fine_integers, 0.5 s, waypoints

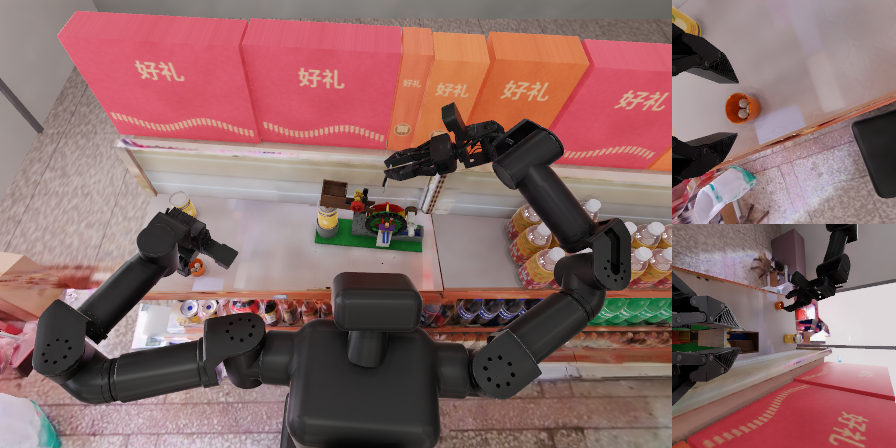R 480 -49 327, 2 87 -49, 100 -2 0, 25. L 301 485 69, 9 25 -96, -94 35 0, 65. Camera -167 46 1088, 53 3 -85, 8 -100 1
47982,-4925,32708,-16001,-15605,-9268,2522,30132,48510,6950,-16650,23932,2276,6483

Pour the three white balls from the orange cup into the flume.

47734,-519,32472,-15898,-15651,-9199,1404,30137,48506,6978,-16657,23912,2276,6504
